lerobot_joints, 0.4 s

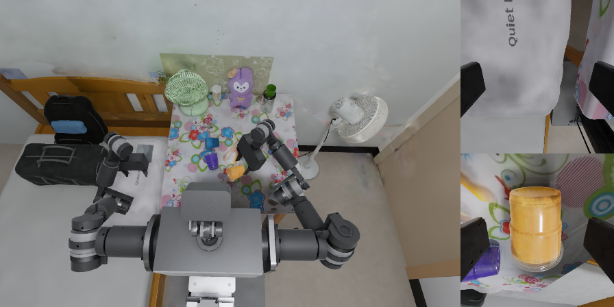R joints 157 -105 52 52 53 -107 -67, 419 -113 84, -16 30 -94, -89 -46 1, 76. L joints -119 -79 112 -115 -32 137 -40, 363 404 86, -5 -1 -100, 1 -100 1, 86. Camera -123 -43 1212, 48 -1 -88, 2 -100 2
{"right_j1.pos": 157.5, "right_j2.pos": -104.9, "right_j3.pos": 51.7, "right_j4.pos": 52.1, "right_j5.pos": 52.8, "right_j6.pos": -106.7, "right_j7.pos": -66.7, "right_grip.pos": 89, "left_j1.pos": -118.9, "left_j2.pos": -78.5, "left_j3.pos": 112.4, "left_j4.pos": -114.5, "left_j5.pos": -32.4, "left_j6.pos": 136.6, "left_j7.pos": -39.7, "left_grip.pos": 100}

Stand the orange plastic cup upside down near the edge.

{"right_j1.pos": 153.3, "right_j2.pos": -105.3, "right_j3.pos": 49.6, "right_j4.pos": 50.1, "right_j5.pos": 50.4, "right_j6.pos": -101.4, "right_j7.pos": -69.2, "right_grip.pos": 88, "left_j1.pos": -118.9, "left_j2.pos": -78.5, "left_j3.pos": 112.4, "left_j4.pos": -114.5, "left_j5.pos": -32.4, "left_j6.pos": 136.6, "left_j7.pos": -39.7, "left_grip.pos": 100}
